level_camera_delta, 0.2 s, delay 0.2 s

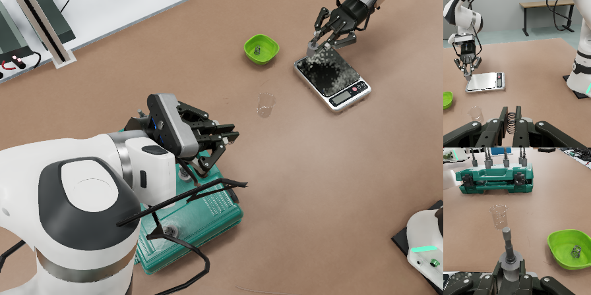R 272 712 659, -72 49 -49, -56 0 83, 25. L 18 500 267, 81 46 36, 41 1 -91, 14. Camera 810, 1 90 43, 100 -1 0

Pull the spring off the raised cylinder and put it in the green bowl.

R499537500500500500475 L517515526500497500486
